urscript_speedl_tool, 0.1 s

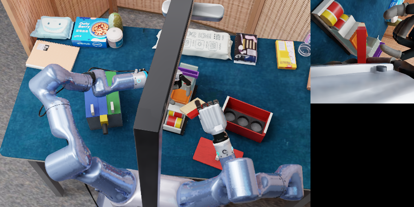R 165 1247 673, -38 61 70, -39 -79 48, 9, tips -22 89 130, -27 118 129, -29 83 76, -47 87 73, -63 88 64. L 91 1242 713, 48 54 -69, 85 -10 52, 49, tips 33 74 136, 38 142 134, 36 85 76, 53 87 71, 71 91 66. Camera 1463, 0 87 48, 100 0 0

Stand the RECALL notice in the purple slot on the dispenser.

speedl(in_tool([0.000, 0.000, 0.000, 0.00, 0.00, 0.00]), a=5) # right
rq_move(255) # right
set_thumb([0.000, 0.000, 0.000]) # right
set_index([0.000, 0.000, 0.000]) # right
set_middle([0.000, 0.000, 0.000]) # right
set_ring([0.000, 0.000, 0.000]) # right
set_little([0.000, 0.000, 0.000]) # right
speedl(in_tool([0.056, -0.149, -0.026, 0.12, 0.43, 0.13]), a=5) # left
rq_move(151) # left
set_thumb([0.000, 0.000, 0.000]) # left
set_index([0.000, 0.000, 0.000]) # left
set_middle([0.000, 0.000, 0.000]) # left
set_ring([0.000, 0.000, 0.000]) # left
set_little([0.000, 0.000, 0.000]) # left
